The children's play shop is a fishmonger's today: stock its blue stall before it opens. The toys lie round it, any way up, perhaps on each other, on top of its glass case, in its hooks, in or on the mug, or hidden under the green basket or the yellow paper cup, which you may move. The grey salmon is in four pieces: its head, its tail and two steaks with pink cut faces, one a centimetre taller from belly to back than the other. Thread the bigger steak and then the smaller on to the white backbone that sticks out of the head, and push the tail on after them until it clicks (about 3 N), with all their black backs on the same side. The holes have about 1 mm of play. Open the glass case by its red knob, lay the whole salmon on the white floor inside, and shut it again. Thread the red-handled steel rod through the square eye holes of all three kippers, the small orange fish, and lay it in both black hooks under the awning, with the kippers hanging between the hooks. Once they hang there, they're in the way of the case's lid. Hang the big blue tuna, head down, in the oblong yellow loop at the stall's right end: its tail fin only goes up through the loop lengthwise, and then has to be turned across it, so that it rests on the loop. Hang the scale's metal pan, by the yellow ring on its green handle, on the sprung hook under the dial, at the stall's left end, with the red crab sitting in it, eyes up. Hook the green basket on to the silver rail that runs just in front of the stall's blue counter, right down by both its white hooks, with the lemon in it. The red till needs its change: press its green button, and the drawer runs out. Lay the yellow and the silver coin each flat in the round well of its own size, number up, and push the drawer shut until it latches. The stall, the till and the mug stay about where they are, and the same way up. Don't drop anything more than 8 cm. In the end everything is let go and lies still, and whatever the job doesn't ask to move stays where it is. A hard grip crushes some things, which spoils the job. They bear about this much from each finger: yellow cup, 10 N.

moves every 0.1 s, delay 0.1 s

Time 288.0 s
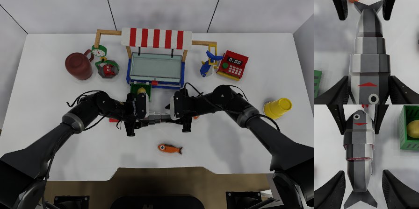C572 R514670295433574500498498600043 L492677293556583503502501400046

R529484490502508498500
R533484488503512498500
R534484489503514498500
R536484491505517497500
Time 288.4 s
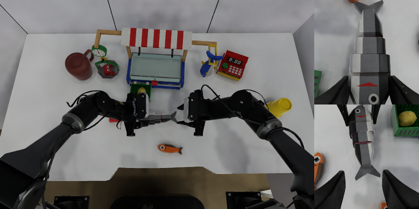C572 R523663292434575509509496600043 L492677293556583503502501400046

R538484491506520497500
R531489493505516497500
R532489493506517497500
R535488492506520497500
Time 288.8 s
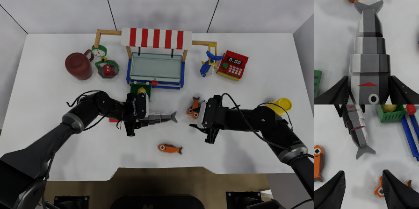C572 R533659289439575524527491596043 L492677294556583503502501400046

R540487491507523496500
R541487491506525496500
R542489492506525496500
R542490493506526496500
